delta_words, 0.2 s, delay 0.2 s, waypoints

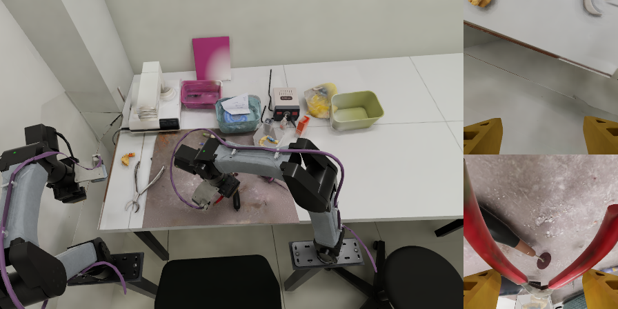R -44 804 402, 10 96 27, -80 -8 60, 57. L -454 729 363, -8 97 24, 34 25 -91, 55. Camera 891, -1 85 53, 100 2 0

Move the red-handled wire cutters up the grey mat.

R left 113 down 11 near 9 tipaway 7 ccw 40 close 22 L right 0 tipaway 0 open 1
